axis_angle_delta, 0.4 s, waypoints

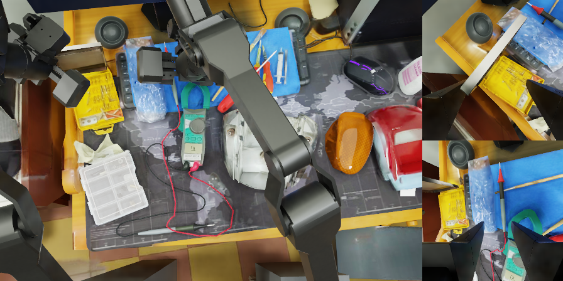R 472 60 105, 23 39 -89, 11 -92 -37, 39. L 491 285 108, 36 -23 -91, -65 -76 -6, 85. Camera 152 1 752, 27 -1 -96, -3 -100 0

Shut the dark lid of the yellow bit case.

right position: 0.0 0.0 0.0; rotation: -0.07 -0.94 -0.33 0.1; gripper: 3.9
left position: -2.4 -0.8 -0.3; rotation: 0.64 0.69 -0.35 3.5; gripper: 8.6
